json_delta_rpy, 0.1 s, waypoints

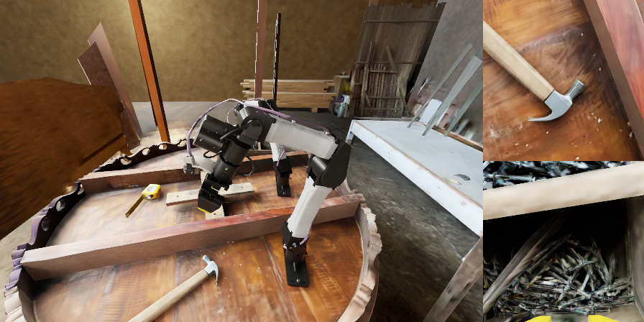R 262 -569 115, 17 0 -99, -13 -99 -2, 15. L 277 270 305, 48 1 -88, -1 -100 -1, 94. Camera 149 713 663, 7 -87 -48, -100 -8 0

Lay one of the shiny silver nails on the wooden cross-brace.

{"right": {"position": {"x": -73.3, "y": 7.8, "z": 21.0}, "rotation": {"roll": -0.2, "pitch": 1.8, "yaw": 8.9}, "grip": 0.17}}
